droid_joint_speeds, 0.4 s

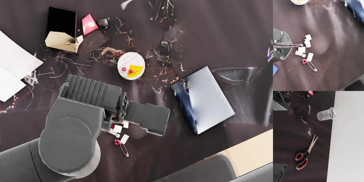R joints 26 -13 -31 -155 -4 72 43, 369 -318 216, 76 25 -59, 30 -95 -2, 108. L joints -48 38 -90 -124 -44 54 -86, 289 82 41, -1 0 -100, -85 53 1, 6. Camera 162 52 850, 20 -6 -98, -30 -95 0

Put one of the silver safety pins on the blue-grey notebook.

[0.00, 0.00, 0.00, 0.00, 0.00, 0.00, 0.00, 0.00, 0.00, 0.00, 0.00, 0.00, 0.00, -0.01, 0.00, 0.97]
